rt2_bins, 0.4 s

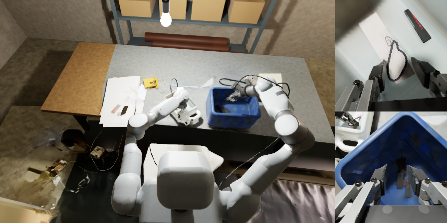R 665 -326 226, 37 37 -85, 71 -71 0, 35. L 709 -19 20, 31 -1 -95, 0 -100 0, 43. Camera -115 38 1240, 55 2 -84, 3 -100 -1

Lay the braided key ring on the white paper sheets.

0 127 129 135 130 125 126 165 130 128 126 128 126 129 255
